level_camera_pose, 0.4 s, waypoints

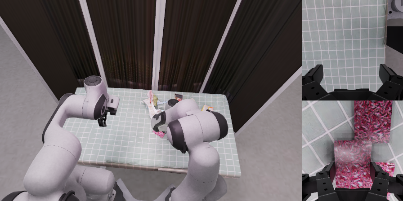R 150 1200 576, -1 100 -1, -56 -2 -83, 52. L -221 912 498, 0 100 2, -13 2 -99, 85. Camera 1227, 2 83 56, 100 -3 0
R538800394499600499444498417052 L445728374500600502487502401085

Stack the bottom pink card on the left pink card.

R526797390500600500444500417042
